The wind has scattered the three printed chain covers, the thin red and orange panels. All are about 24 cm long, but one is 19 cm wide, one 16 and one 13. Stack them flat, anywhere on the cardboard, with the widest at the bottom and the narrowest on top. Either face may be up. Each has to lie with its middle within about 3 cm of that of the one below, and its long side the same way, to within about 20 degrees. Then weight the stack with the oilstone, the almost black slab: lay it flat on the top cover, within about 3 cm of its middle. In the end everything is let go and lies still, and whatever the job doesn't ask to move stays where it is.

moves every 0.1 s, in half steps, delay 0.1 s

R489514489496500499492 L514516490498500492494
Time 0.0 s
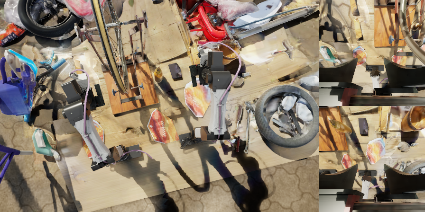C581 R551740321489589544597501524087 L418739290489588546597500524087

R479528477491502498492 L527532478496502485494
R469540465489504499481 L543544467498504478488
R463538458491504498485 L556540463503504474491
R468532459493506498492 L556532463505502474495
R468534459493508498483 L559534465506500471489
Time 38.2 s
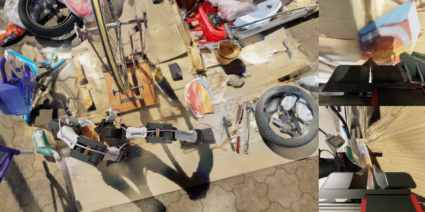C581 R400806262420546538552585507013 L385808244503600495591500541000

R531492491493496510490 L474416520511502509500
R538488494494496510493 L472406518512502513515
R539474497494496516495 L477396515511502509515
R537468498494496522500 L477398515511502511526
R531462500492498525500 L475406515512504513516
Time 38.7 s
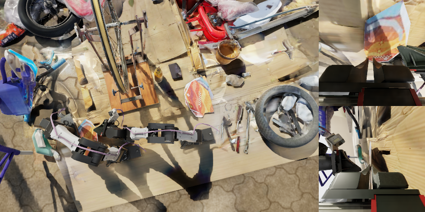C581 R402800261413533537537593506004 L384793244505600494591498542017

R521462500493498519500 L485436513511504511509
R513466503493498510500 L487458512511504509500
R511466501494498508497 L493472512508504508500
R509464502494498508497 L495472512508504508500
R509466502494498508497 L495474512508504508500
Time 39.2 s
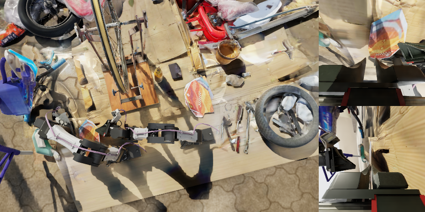C581 R404800261411527536531595505004 L382787244503600495591499542029

R509466504494498508497 L495474512508504508500
R509466504496498507497 L495474512508504508500
R509468502495498505497 L495474512508504508500
R509466502495498505497 L495474512508504508500
R509466504495498505497 L494476510508504506500
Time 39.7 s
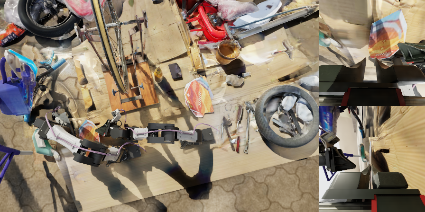C581 R404799261411527536531595505004 L382786245502600496591499542029

R509466504495498505497 L496484509505504505500
R509466502495498505497 L500494506
R509466502495498505497
R509466502495498505497
R509466504495498505497
R509466504495498505497
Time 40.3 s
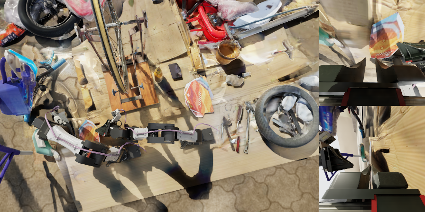C581 R404799260410527535531595505004 L381784245500600499591501541029

R506470500495498505497
R506482500
R507486502
R507486502
R507486502
R507486502
R507486502
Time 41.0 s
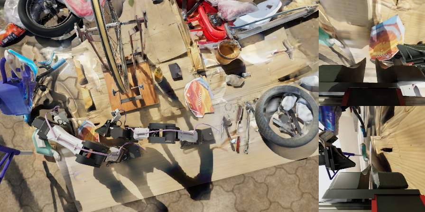C581 R404797260410526534529596504004 L381784246500600499591501541029

R505486503
R503490503
R502496506
R501500504
hold
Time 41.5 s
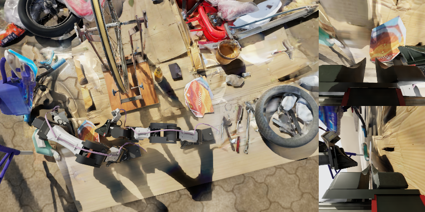C581 R405795260409525534528596503004 L381784246500600499591501541029

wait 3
R519506515501504502497
R537512529499506502497
R556514545497508503497
R564512549495508504497
R560508543495506505497
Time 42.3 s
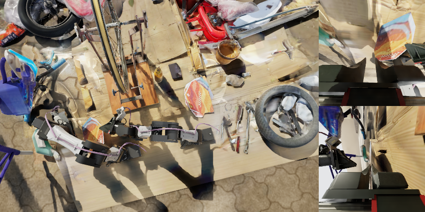C581 R412797265410525536528596501004 L381784246500600499591501541029

R561504539495506505497
R564506536495504504497
R569504539495504504497
R545500527
R547500526
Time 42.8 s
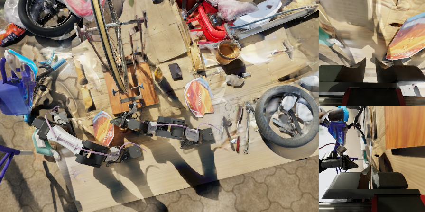C581 R427798275412524541525597497004 L381784246500600499591501541029

R555496526499500502497
R568496535497502503497
R546496524
R546496522
R554492522
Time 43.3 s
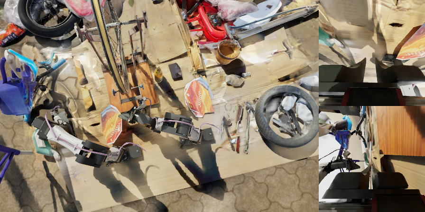C581 R439797282413524543524597494004 L381784246500600499591501541029

R567490531500498500497
R546492522
R545492519501494498497
R553492520503492497497
R567490531505494495497
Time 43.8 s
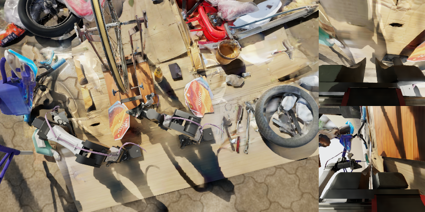C581 R452794289413524544523597492004 L381784246500600499591501541029

R547498518505492495497
R546500514504488493497
R554502516504486491497
R567498525505488488497
R543496513506486492497
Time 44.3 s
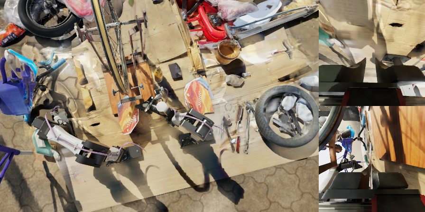C581 R465792297415527544526596491004 L381784246500600499591501541029

R543496507508484492497
R555502510507482488497
R568500520507484488497
R544496508509482493497
R544498502509480493497
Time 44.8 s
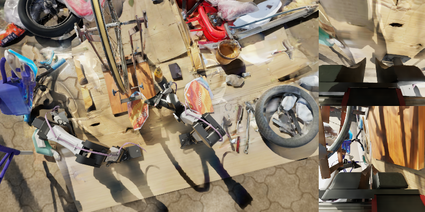C581 R479790304415532543532594493004 L381784246500600499591501541029

R555502505506480490497
R568494514509482489497
R542488509511480495497
R539476512516480498497
R550476517513480496497
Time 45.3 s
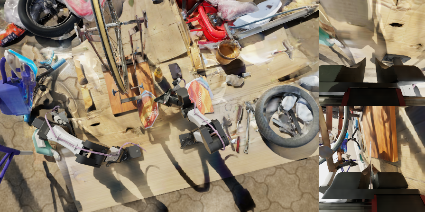C581 R492792306416539539539592492004 L381784246500600499591501541029

R565474523513482496497
R540472518518482499497
R540470516521480500497
R552474516516482500497
R570474526516486500497
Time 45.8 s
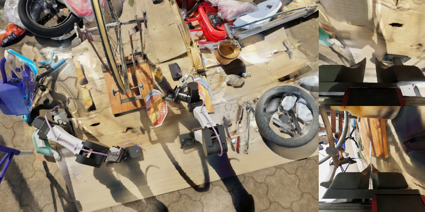C581 R506790309417543535543590492004 L381784246500600499591501541029

R546474522519486503497
R546480524521486502497
R555488524513488503497
R571492532513490501497
R550488530519488501497
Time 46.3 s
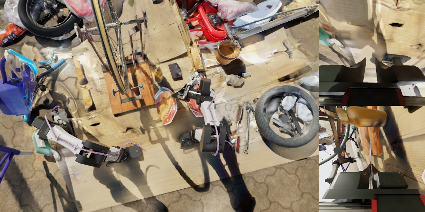C581 R520788312417544535544590490004 L381784246500600499591501541029

R551492533523488500497
R559496533519490501497
R574502542516494500497
R553502535521492500497
R554504537522492498497
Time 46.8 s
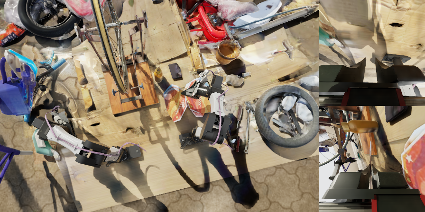C581 R533788316418544536544589491004 L381784246500600499591501541029

R562506537518494499497
R578510542516496500497
R558510536518494499497
R558512536520492498497
R565510534516492498497
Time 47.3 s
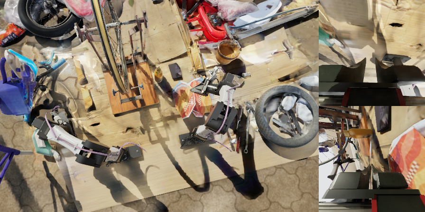C581 R546789321419544538546589494004 L381784246500600499591501541029

R582516539514494498497
R563518532515494496497
R564522528517492495497
R571520524513492496497
R574524525513494496497
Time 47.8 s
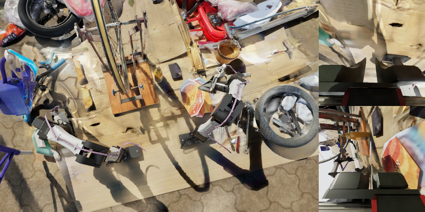C581 R559788325418543538545589496004 L381784246500600499591501541029

R562534520513492494497
R550538515512492497497
R535548513509494495508
R524554510507494494500
R513554509502496493514
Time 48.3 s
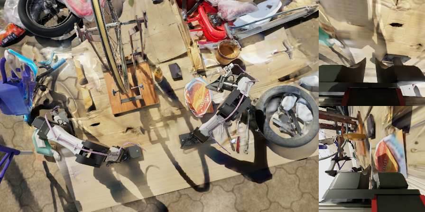C581 R570792327419544539548588502004 L381784246500600499591501541029

R510556506501496496500
R504558501497498497500
R501562496494498500492
R500560494492498500495
R500560494490500501500
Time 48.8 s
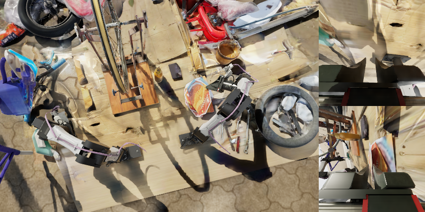C581 R572799328422548540554584507011 L381784246500600499591501541029

R498556494490500501505
R498552494490500501500
R503542495490500503500
R509534493490500507500
R520530497491500507500
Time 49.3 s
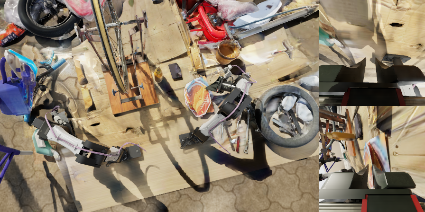C581 R573805328424551539557582506014 L381784246500600499591501541029

R534526503495498505500
R542518509500498500500
R546516510
R535502507502496493500
R525494508503496489500
